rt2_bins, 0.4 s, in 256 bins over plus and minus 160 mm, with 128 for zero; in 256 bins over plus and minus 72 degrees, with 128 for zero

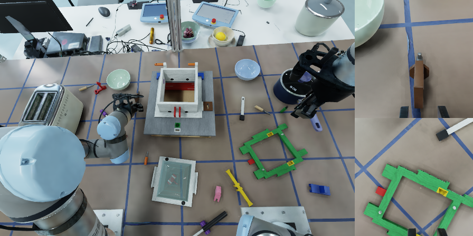R 399 -367 333, 0 0 -100, 75 -66 0, 21. L 613 233 48, 72 -3 -70, -5 -100 0, 28. Camera 182 -28 795, 41 4 -91, -2 -100 -6

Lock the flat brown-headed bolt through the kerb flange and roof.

0 128 128 128 128 128 128 194 141 127 116 128 128 127 174
